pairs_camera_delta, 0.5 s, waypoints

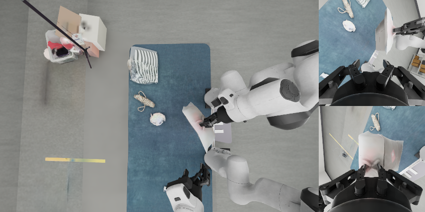R 223 77 614, -40 37 84, 72 -44 54, 35. L 154 279 557, 34 -30 89, 72 -53 -45, 75. Camera 1078, 0 -7 -100

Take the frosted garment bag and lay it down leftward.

R: position x=+36 y=+53 z=-8 rotation rx=-6.0 ry=-9.3 rz=-13.0 grip=-10 | L: position x=+14 y=-43 z=-20 rotation rx=+5.5 ry=+9.4 rz=-12.4 grip=+1
